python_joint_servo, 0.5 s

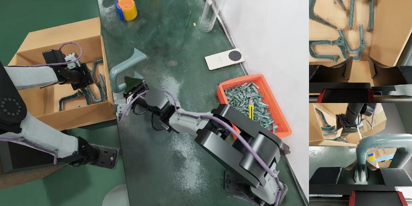R joints 61 132 68 62 -8 -60, 305 211 98, 37 93 -4, 48 -16 86, 22. L joints 27 107 49 -5 7 -1, 328 454 -34, 46 9 -88, 42 -90 12, 54. Camera 86 14 610, 27 13 -95, 17 -98 -8
right.servo_j([1.056, 2.299, 1.188, 1.076, -0.137, -1.039])
right.gripper.move(0.022)
left.servo_j([0.476, 1.873, 0.861, -0.090, 0.128, -0.021])
left.gripper.move(0.054)

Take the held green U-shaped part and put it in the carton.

right.servo_j([1.059, 2.303, 1.191, 1.127, -0.144, -1.042])
right.gripper.move(0.000)
left.servo_j([0.550, 1.723, 1.144, -0.728, 0.511, -0.159])
left.gripper.move(0.055)
